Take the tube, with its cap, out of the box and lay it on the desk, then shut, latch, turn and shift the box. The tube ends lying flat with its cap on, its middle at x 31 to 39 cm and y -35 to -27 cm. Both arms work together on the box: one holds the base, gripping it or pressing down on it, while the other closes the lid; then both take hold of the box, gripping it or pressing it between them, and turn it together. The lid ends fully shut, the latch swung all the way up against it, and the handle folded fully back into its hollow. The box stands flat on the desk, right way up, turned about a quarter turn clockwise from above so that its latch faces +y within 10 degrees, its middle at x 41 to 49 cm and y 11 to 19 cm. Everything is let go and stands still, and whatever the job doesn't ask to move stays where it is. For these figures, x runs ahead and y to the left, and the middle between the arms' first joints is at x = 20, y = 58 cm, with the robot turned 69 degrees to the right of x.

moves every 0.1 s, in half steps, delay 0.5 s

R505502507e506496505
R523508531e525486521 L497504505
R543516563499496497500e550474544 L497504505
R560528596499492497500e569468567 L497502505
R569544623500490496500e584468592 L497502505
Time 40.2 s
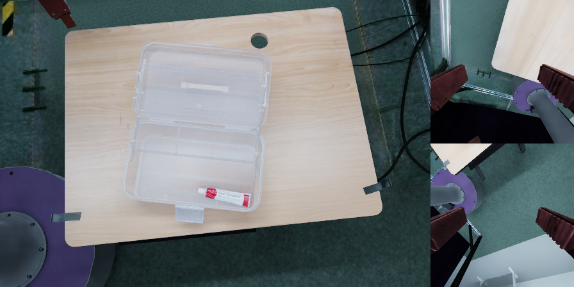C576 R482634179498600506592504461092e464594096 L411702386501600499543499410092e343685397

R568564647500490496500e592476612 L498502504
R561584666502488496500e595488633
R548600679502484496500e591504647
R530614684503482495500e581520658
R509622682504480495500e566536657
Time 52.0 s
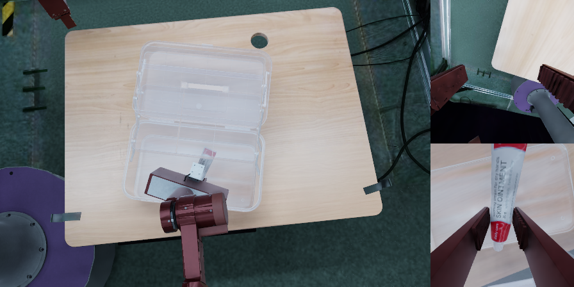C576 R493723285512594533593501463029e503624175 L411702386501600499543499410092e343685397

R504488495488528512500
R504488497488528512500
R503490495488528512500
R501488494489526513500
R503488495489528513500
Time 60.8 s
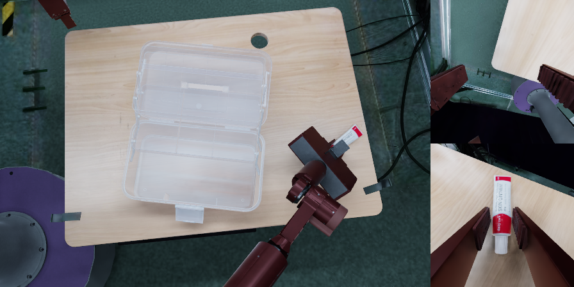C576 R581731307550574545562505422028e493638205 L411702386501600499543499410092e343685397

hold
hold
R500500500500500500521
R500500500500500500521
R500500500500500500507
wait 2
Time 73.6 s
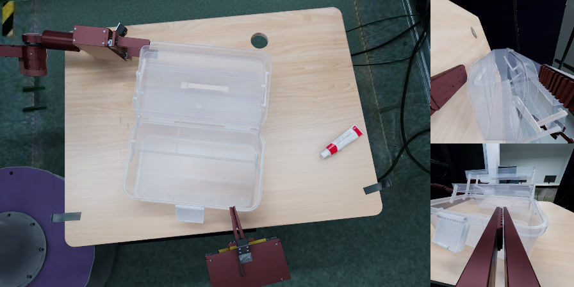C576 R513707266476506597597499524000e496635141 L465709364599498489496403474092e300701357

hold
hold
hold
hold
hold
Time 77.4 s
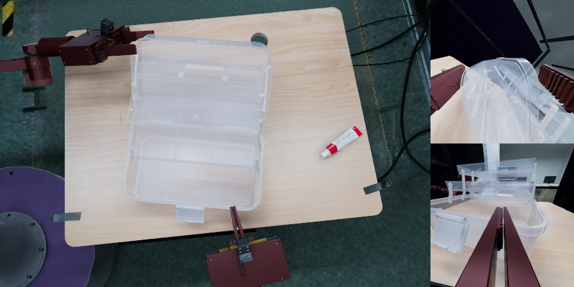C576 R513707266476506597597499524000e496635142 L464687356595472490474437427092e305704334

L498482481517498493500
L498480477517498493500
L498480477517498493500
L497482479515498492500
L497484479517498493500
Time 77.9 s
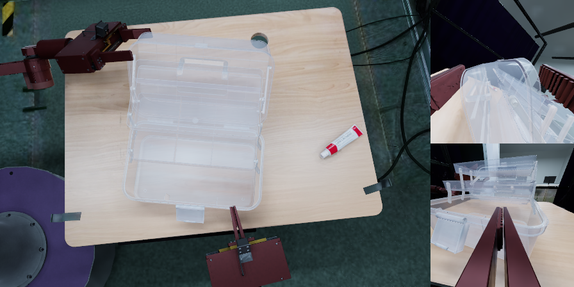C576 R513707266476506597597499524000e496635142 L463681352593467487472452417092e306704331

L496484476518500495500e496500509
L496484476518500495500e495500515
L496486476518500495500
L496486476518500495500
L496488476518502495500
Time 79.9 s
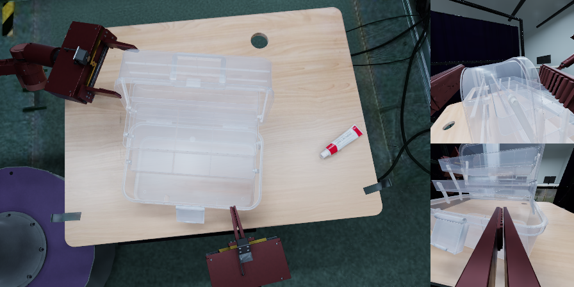C576 R513707267476506597597499524000e496635142 L460668328588468466468513406092e304704336

L496500471519500498500
L496500471518502500500
L497500483512502499500
L497500483512500499500
L496502476516500499500
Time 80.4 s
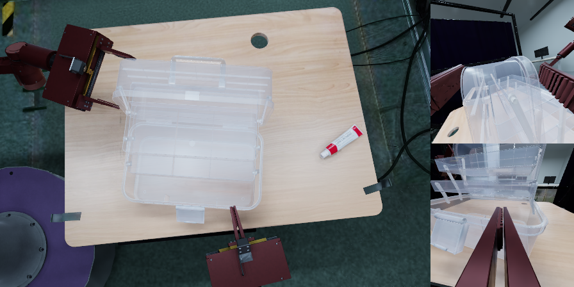C576 R513707267476506597597499524000e496635142 L459668322587471461468527409092e303704339

L494504471519502498500
L496504471519502498500
L497502483512500499500
L497504483512500499500
L496506476516500499500
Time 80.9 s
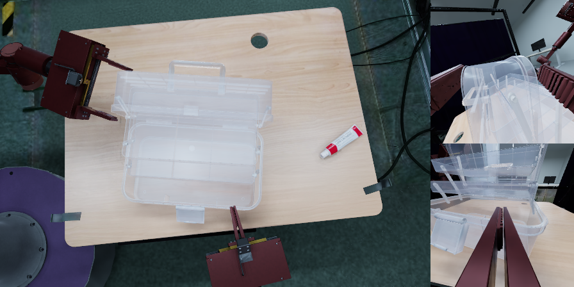C576 R513707267476506597597499524000e496635142 L458668315587476456467539414092e303703343

L495508473519500498500
L495508473519502498500
L499504484512502499500e506496529
L499506484513500497500
L498508477517500497500
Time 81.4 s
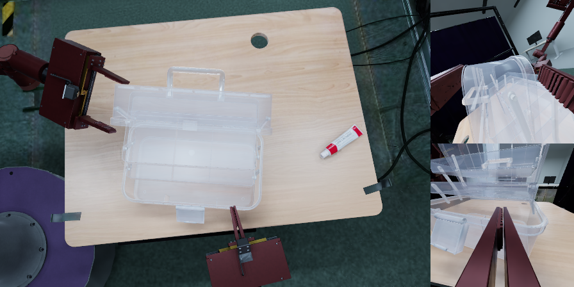C576 R513707267476506597597499524000e496635142 L457669309586482453468552421092e303703349

L497510474519500498500e510492547
L496510476519500498500
L497508483512500499500
L499508484514500498500
L497512479516500499500
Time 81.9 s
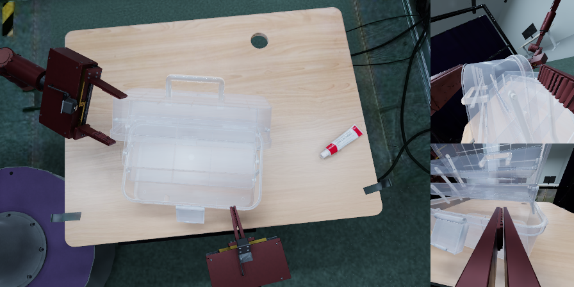C576 R513707267476506597597499524000e496635142 L457671303586487450468563429092e304702356

L497514479521500497500e507504495
L498514477521500497500e494516448
L499508484512500499500
L498510486510500498500
L498514481517500497500
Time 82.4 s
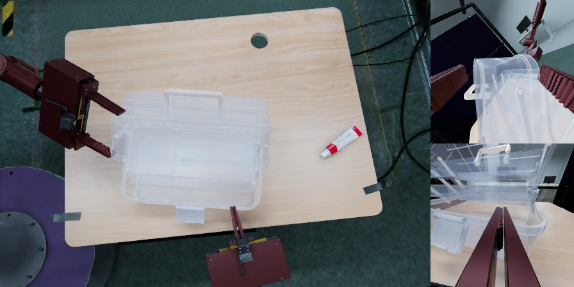C576 R513707267476506597597499524000e496635142 L456674297586494449469572438092e307700365

L498518477519500498500e492510447
L498516477517500497500
L498510486510500498500
L499512488512498499500
L499518484516500499500
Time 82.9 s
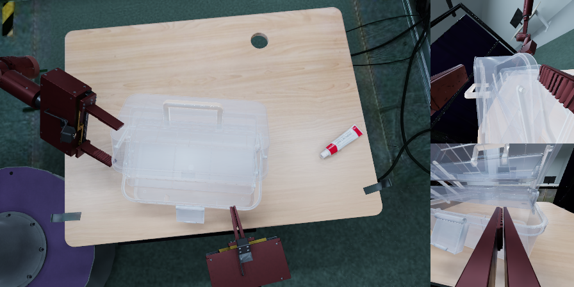C576 R513707267476506597597499524000e496635142 L455678293586500448470582451092e307702360

L499520479519500498500
L498520481519500498500
L497512487510500498500
L498512490510500498500
L499516488513500500500e495500473
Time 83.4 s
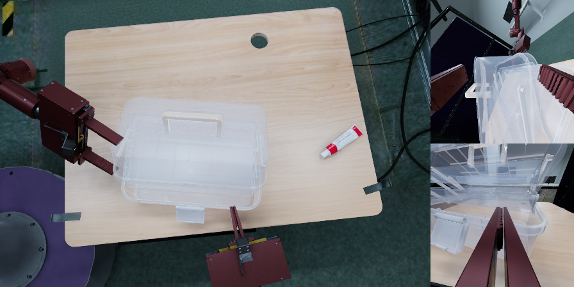C576 R513707267476506597597499524000e496635142 L455682288586506449471588462092e306703351

L499516488513500500500e494500471
L498514490512500499500
L498512490510500498500
L500512491510500498500
L499510493507500499500
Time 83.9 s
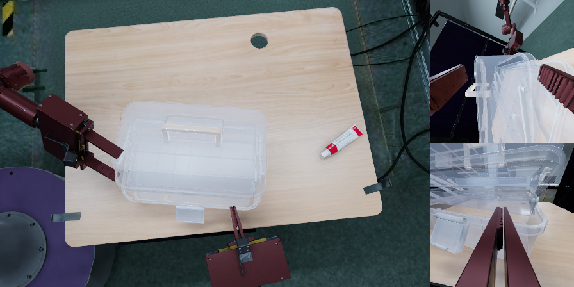C576 R513707267476506597597499524000e496635142 L455687284586512450472593475092e305704346

L498508495507500499500
L500508496507500499500e494498472
L500508496507500499500e493498470
L500508496
L500508496504500500500
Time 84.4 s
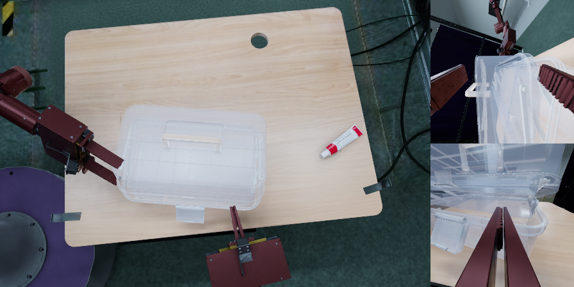C576 R513707267476506597597499524000e496635142 L454690282586516451473595483092e305704341

L500506496
L499506497504500500500e492498476
L499506497505498498500e492496471
L499504497
L499504497503500499500
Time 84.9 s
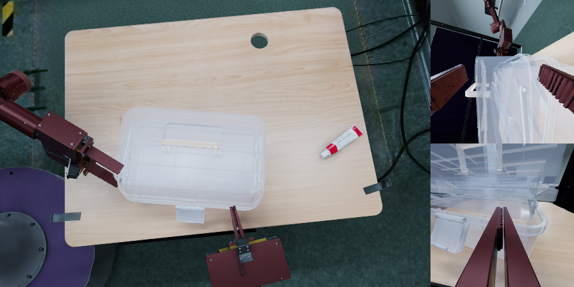C576 R513707267476506597597499524000e496636142 L454692281586518452474596489092e304703336

L499504497
L501504498504500500500e495496473
L501504498e496496467
L499502497
L499502497503500499500
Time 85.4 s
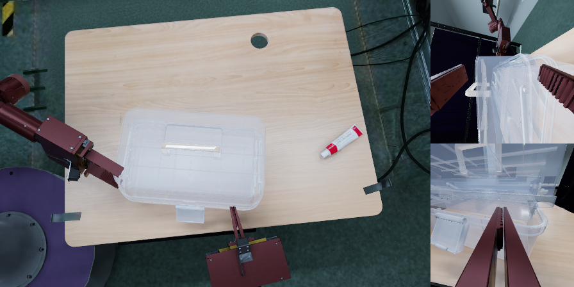C576 R513707267476506597597499524000e496636142 L454693280586519453475596492092e302703332

L499504497
L501504498504500500500
L501506498e496496476
L499504497e494496475
hold
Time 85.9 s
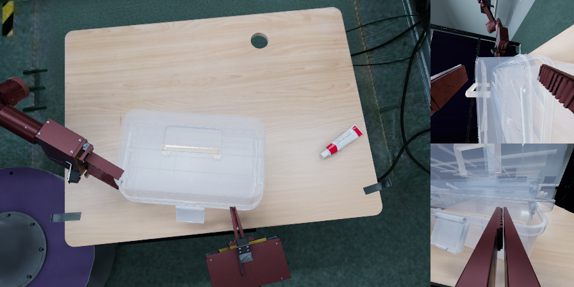C576 R513707267476506597597499524000e496636142 L454694279586520454475597494092e302702328

hold
hold
hold
L494500504507504512500
L490498506514510525500
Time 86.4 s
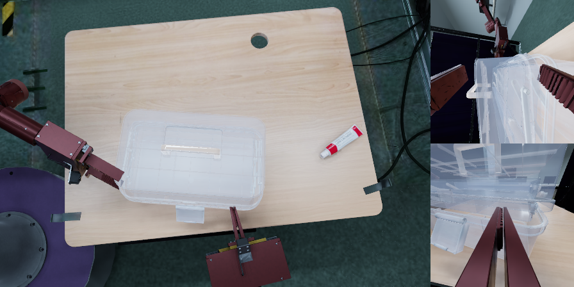C576 R513707267476506597597499524000e496636142 L454694279587520454476597497092e302702324

L491486513513510524500
L493482519509510522500
R500494500 L496484522506512519500e576522558
R501484498 L498482526505514516500e581524589
R501488498 L499492520505510509500
R499496497484498497500 L503494508502508501500
R499498497469498491500 L499500502501510498500e516504554
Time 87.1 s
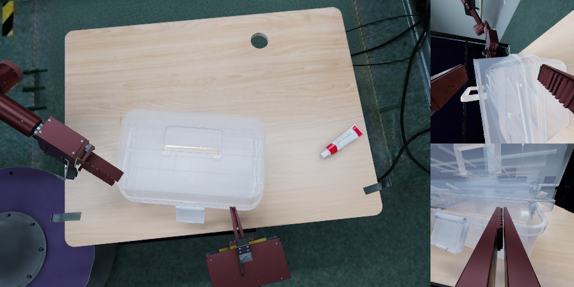C576 R513707267476506597597499524000e496635141 L451694281577540450458591507092e311703322

R504492497463500489500 L500500504501510498500e515502561
R504494497463500489500 L500502504501510498500
R504494497463500489500 L499500502499510497500
R504496497463500489500 L498500504499510497500
R501496498463498489500
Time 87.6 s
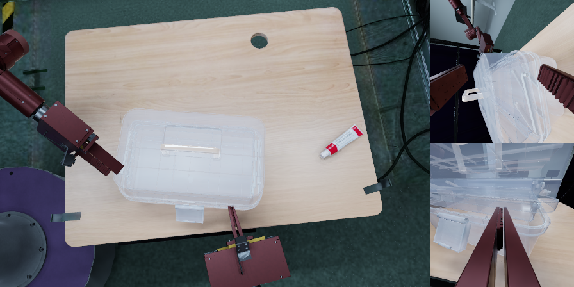C576 R512707267476519595597500525000e498626141 L451691284569546444454588514092e323706333

R500498500463498489500
R501502498471498490500
R499504497479498492500
R499510493490498497500 L501508498504500500500
R499512488500498500500 L501514498509500500500
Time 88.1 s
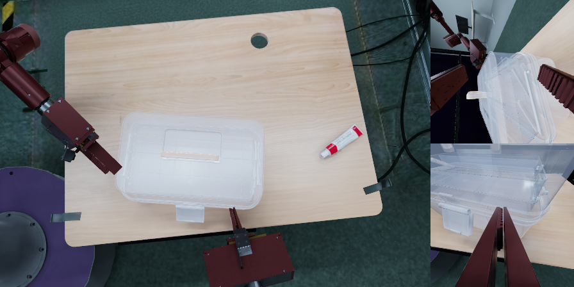C576 R513707265479553582597501524000e500602145 L450691284565544438456588517092e326707342

R498512486504500500500 L499514497509500500500
R497512487504500502500 L499512497509500500500
R499508493 L500508500
R499506493506500501500 L501506498505500498500
R497504492512500503500 L500508496505500498500
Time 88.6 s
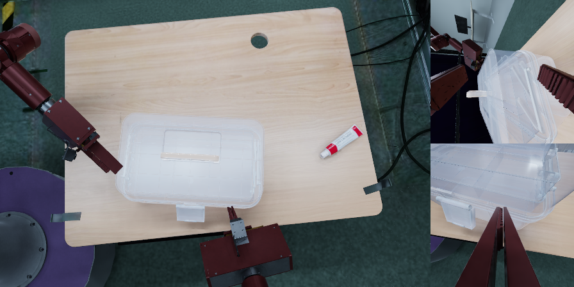C576 R513708264481566573597499525000e500588155 L451693285566546440456588519092e326707342

R496506489511502505500 L498508495505500498500
R496508489510502503500 L499508497506500501500e504498515
R497506492508500502500 L499506497504500500500e506498519
R499504493507500504500 L501504498505500498500
R498504495507500504500 L499506497
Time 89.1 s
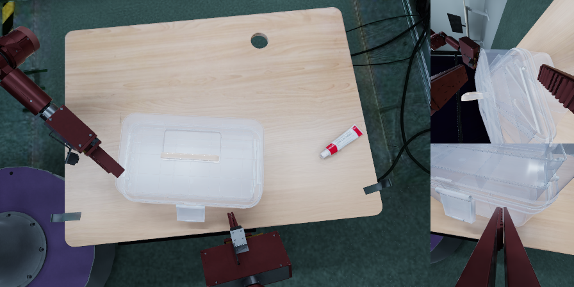C576 R512711261480561576597499526000e500594150 L451695284566549443457587525092e326706343

R496504494506500501500 L498504499504500500500
R496504494506500501500 L500504500
R497504496505500503500 L501502498e505498516
R497504496505500503500 L501502498503500499500e506498521
R497504496 L500504500
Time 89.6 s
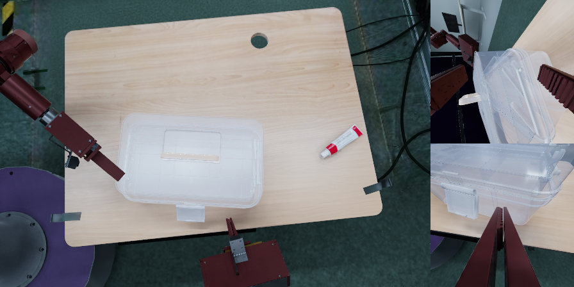C576 R512712259479555581597499525000e500601143 L451697283566551445457586529092e327706345

R497504496504502502500
R496502498505500503500 L498504499502502501500
R497502496505500503500 L498504499
R499504497504500500500 L500502500503500499500
R497504496504500500500 L501502498
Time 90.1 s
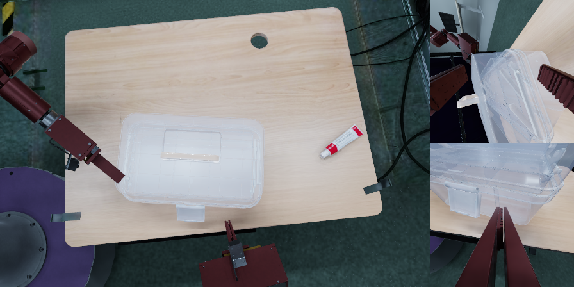C576 R511713258479551583597499526000e499606140 L451698283566553447457585531092e327706347

R496502498505500503500 Le506498519
R497502496 L500504500503500499500e509498522
R497504496504500502500 L501504503
hold
hold
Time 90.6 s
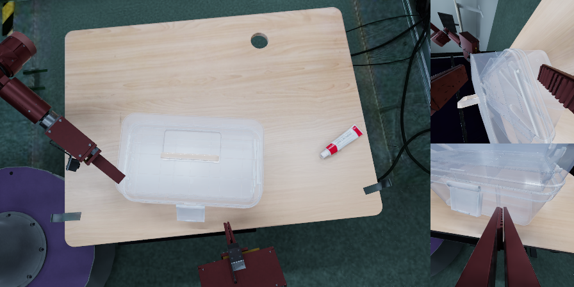C576 R510714257478547585597499525000e498609138 L451698283566553447458585532092e328706347

hold
hold
hold
R497510505504500502500 L501502498
R496522509508498502500 L501504498502498501500
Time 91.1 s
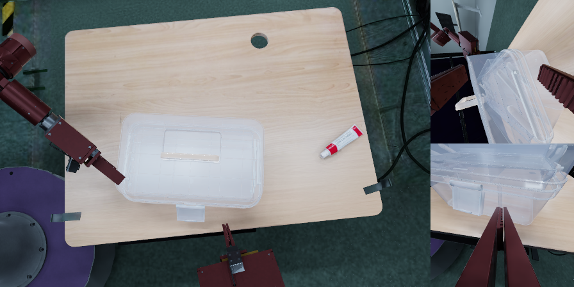C576 R510714256478545587597499525000e498613137 L451699283566554448458584533092e328706350

R496528509508498502500 L502504501
R496528509505498503500 L503504499500498500500
R493526510507498504500 L503506499
R489526508508498502500 L501506498500496500500e498498513
R489526508507498504500 L503506499e500498513
R492518507505498503500 L502506501
R488518507508498502500 L503504499500498500500
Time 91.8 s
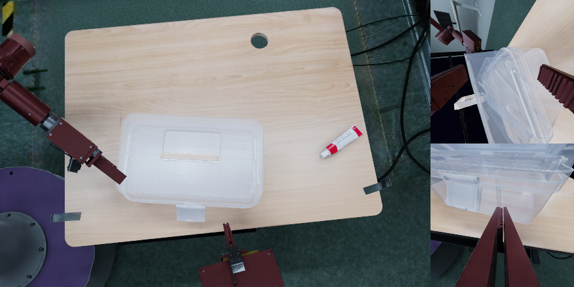C576 R510719258477540589597499526000e498619138 L451700283567554450457584534092e328706350

R485520508510498503500 L503506499500496500500
R484522505507498504500 L503508499
R481518506505498503500 L500506500e501498512
R478516505505500503500 Le504498515
R478516505505500503500
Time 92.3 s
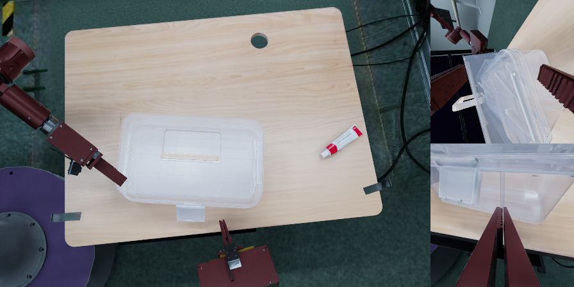C576 R507724260474533591596499528000e498628141 L451701282568554451457584532092e328706350

R474512503
R472506502504500502500
R472504502
R478504500
R479498498
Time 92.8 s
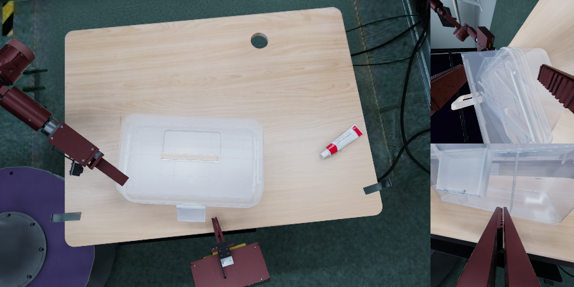C576 R502729261472527592596499529000e497635142 L452701282569553451457585531092e328706351

R476494499 Le506498514
R473492500 Le507498517
R482496500
R488488497
R490478493
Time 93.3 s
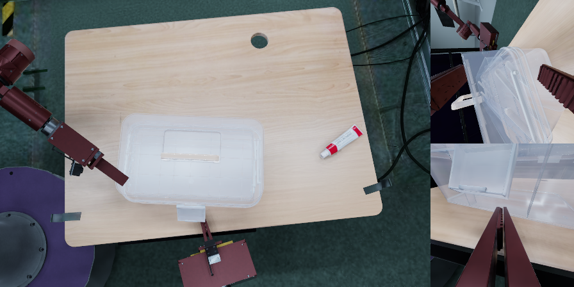C576 R495730263471525592595500530000e496638141 L452701282569553451457585531092e328706351

R491474491
R495484493
R499484493498500499500
R501478489 Le506498514
R499474488496500498500 Le506498514
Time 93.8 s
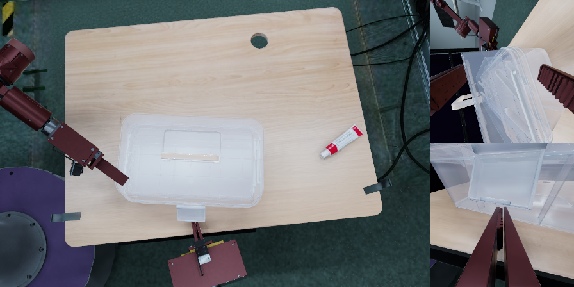C576 R490726262471525593595500530000e495636138 L452701282569553451457585531092e328705353

R500480491
R501478494
R501476494
R500472496498500499500
R500480496
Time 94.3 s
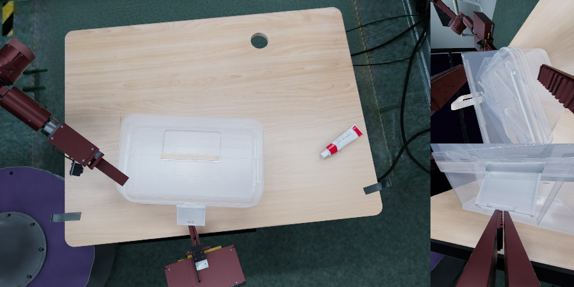C576 R489723259472528592596500529000e495630134 L452701282569553451457585531092e329705354

R501480498
R500476500498500499500
R500472500 Le505498512
R500480500 Le506498514
R502484505498500499500
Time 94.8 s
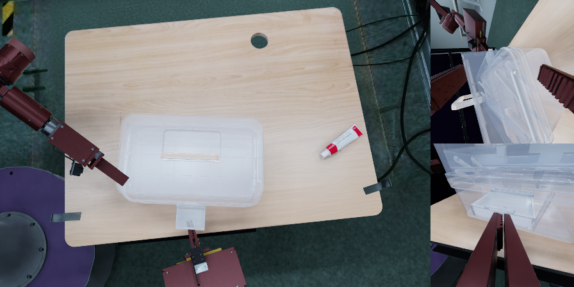C576 R490715259472528592595499530000e495624131 L452701282569553451457585531092e329705355

R502482510496500500500
R501480512
R501482512
R501488507498500499500
R500492509
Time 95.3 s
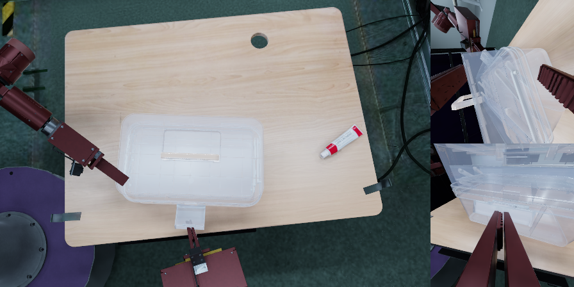C576 R489710258472529591596500529000e494620130 L452701282569553451457585531092e330705356

R501492512498500499500
R501494512
R501494512498500499500
R499494511
R500494509498500499500 Le505498512
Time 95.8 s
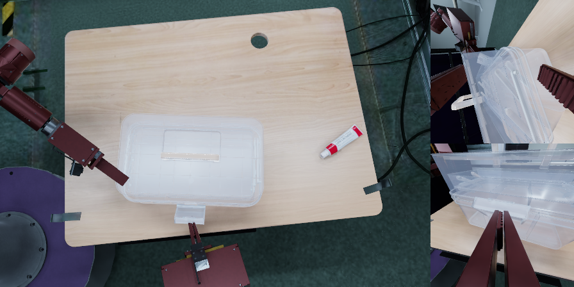C576 R490706261473531591596500529000e495616130 L452701282569553451457585531092e330705357

R501496507 Le507498512
R501496507
R500498504
R500498504
R499500506
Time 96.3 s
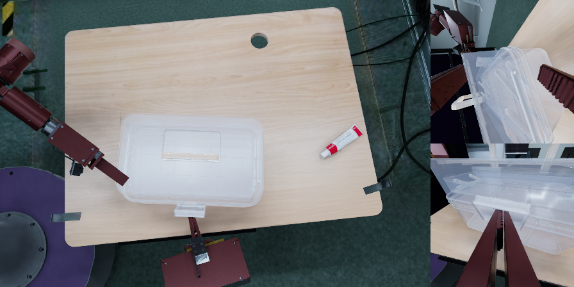C576 R490704264473533591596500529000e496614132 L452701282569553451457585530092e330704357

R499500506
R499500506
R500500504
R500500504
hold
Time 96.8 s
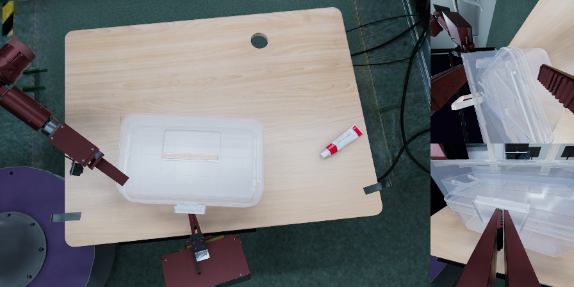C576 R490704265473533590596500529000e496614133 L452701282569553451457585531092e330704358

R501500503
R500500504
R500500504
R500500504 Le506498510
R499500506 Le505498512
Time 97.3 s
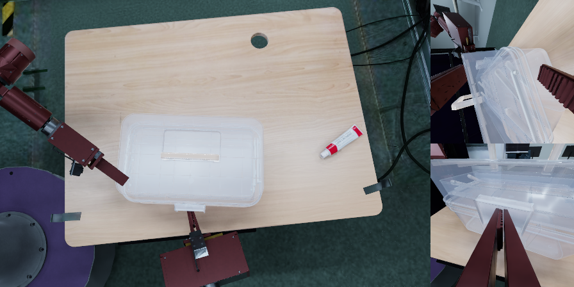C576 R490704266473533590596500529000e497614134 L452701282569553451457585531092e330704359

R501500507
R500500504
hold
hold
hold
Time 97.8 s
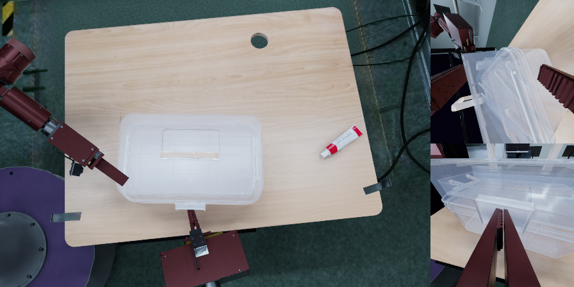C576 R490704267473534590596499529000e497614135 L452701282569553451457585531092e331704359

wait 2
R502498492496498498500 L499488502503496504479
R503496484496496498500 L496476503505496509479
R506492483498494499500 L496472505506496510491
R506494483498496499500 L497472505507496508500
R503496488 L498478504505496504500e543490517
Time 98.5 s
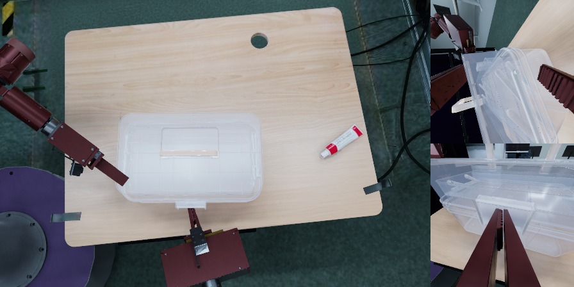C576 R490704267473534590596499529000e497613135 L452701282569553451457585531092e333704359

R502486492495498497500 L494482504507500508500e558484531
R501476494490498497500 L488484507514504513500
R502472496491500496500 L488480505514506516500
R501472498491500496500 L491486505515510510500e574470534
R501472498491500496500 L495488502514514503500e562464551
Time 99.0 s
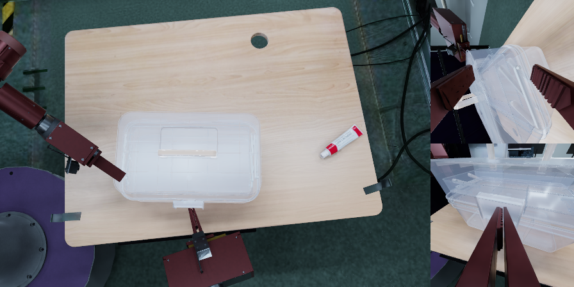C576 R491703265471536589595499532000e497609135 L451696283566561457449579533073e342703358

R500470500491500496500 L496494507517516502500
R500480500495500497500 L498496504511510501500
R502482505493498496500 L496496503510510503500
R502478510490500497500 L495496502514516503500e546468529
R501474512491500496500 L496494503516516503500e551462532
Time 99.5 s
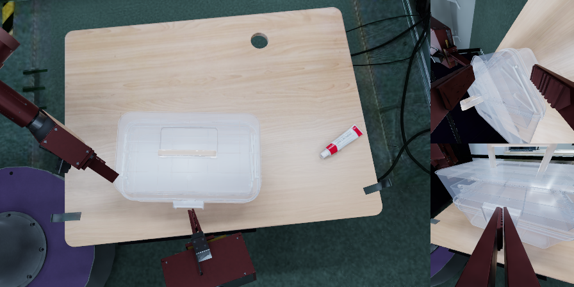C576 R491696263471544585595500532000e496598136 L447693284557573461445568548073e358697364

R501482507495500497500 L497494505511510501500
R499484511493498496500 L496496503511512501500
R501482516491500496500 L496498503514514503500
R501478521491500496500 L496496503516516503500
R500484513493500496500 L497494501510510503500
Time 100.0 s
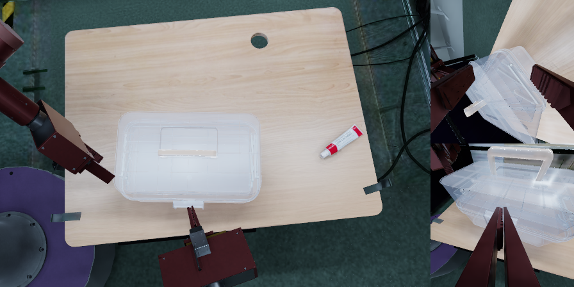C576 R491690265472551581595500532000e496587140 L446693286550579465450559563073e369691369

R500488513493498496500 L499494502510510503500
R499486520493498496500 L496498503514516503500
R498484521491500496500 L497496501517518502500
R500486522490500497500 L497496501516516503500
R499488524493500496500 L497496501516516503500
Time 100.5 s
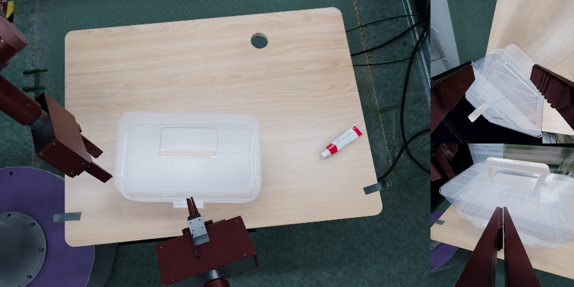C576 R491686268474557577594499533000e494577148 L445693287544584469456550575073e377685372

R498488526493500496500 L497496501516516503500
R498490517495500497500 L497496501511510501500
R500494518493498496500 L499498502511512501500
R499494524492500498500 L497498501514516503500
R499494529491500496500 L497496501516516503500
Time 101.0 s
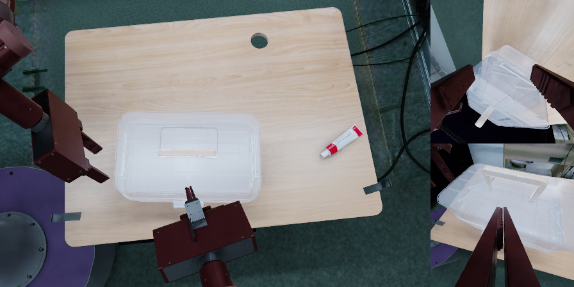C576 R491683274475564573594500533000e492568158 L443693287537590476467537587073e385679371

R500496518495500497500 L500498500510510503500
R500502518495500497500 L500498500510510503500
R501508521493500496500 L497498501514514503500
R498508526493500496500 L499498502516518503500
R498504517 L500498500510510503500
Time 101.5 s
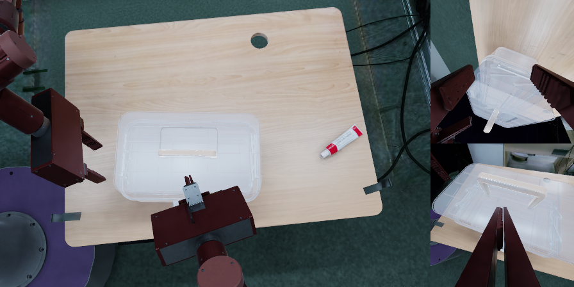C576 R490681280476569568594500533000e489561169 L442692288532593483478524595073e392673370

R498502517492502498500 L501498498511510501500
R502500523487504496500 L498498499514516503500e526466497
R501502525485502495500 L500498500516516503500e530460499
R498498526485504495500 L504504502513512502500
R501494525481508493500 L503512499508508502500
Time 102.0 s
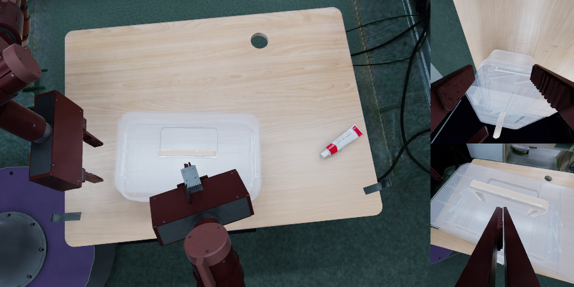C576 R489683285478573564594499533000e485557180 L442692288528596490489513599073e398667368

R500492527479508492500 L503516499506506501500
R498496521485504495500 L503522499
R499500515488504497500 L504526500
R500502513490504497500 L504528500
R500502513490502497500 L504528500e497500512
